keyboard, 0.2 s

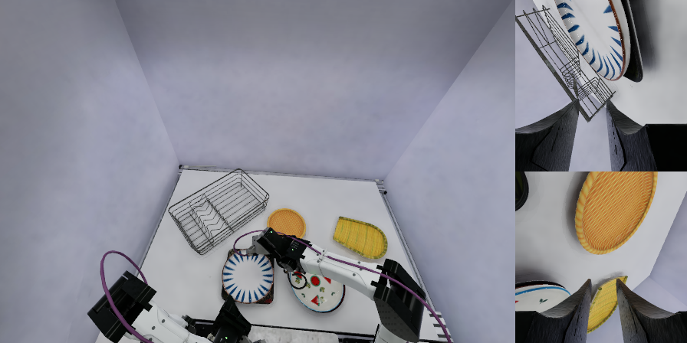R 135 782 358, 4 76 65, 4 -65 76, 25. L -80 786 150, 27 59 76, -40 79 -46, 27. Camera 896, 1 73 68, 100 -1 0

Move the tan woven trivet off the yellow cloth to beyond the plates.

-
